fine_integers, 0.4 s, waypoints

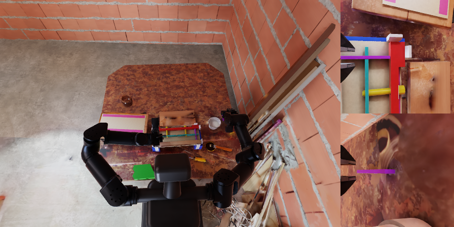R 628 -449 58, 64 -3 -77, 4 100 -1, 17. L 390 86 131, 34 1 -94, 2 -100 0, 17. Camera -90 4 1328, 49 -1 -87, -4 -100 -1
62792,-44924,5797,447,24445,-264,1722,39045,8559,13130,-30894,-240,-5496,1730

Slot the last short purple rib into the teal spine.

63795,-44956,2654,466,24442,-172,2758,39060,8569,13127,-30888,-241,-5491,1839
